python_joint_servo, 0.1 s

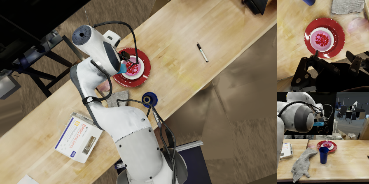R joints -4 30 11 -77 -18 105 20, 703 9 159, -2 -20 -98, 16 97 -20, 94. Camera 459 -26 897, 7 -3 -100, -30 -95 0
arm.servo_j([-0.063, 0.520, 0.191, -1.351, -0.308, 1.830, 0.349])
arm.gripper.move(0.094)

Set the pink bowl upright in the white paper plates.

arm.servo_j([-0.069, 0.527, 0.201, -1.329, -0.284, 1.801, 0.327])
